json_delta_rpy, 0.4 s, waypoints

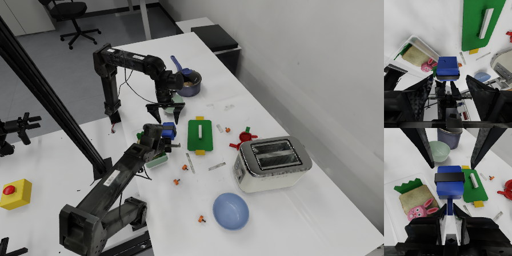R 204 -85 107, 47 53 -71, 84 -51 18, 12. L 238 -18 161, -8 -44 -89, 84 -52 18, 75. Camera 123 -568 798, 24 58 -78, 92 -39 0

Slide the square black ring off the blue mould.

{"right": {"position": {"x": 2.3, "y": 1.1, "z": 3.9}, "rotation": {"roll": 0.7, "pitch": -1.2, "yaw": -0.4}, "grip": 0.00}, "left": {"position": {"x": 0.1, "y": 0.0, "z": 0.9}, "rotation": {"roll": -0.2, "pitch": -0.1, "yaw": 0.0}, "grip": 0.87}}
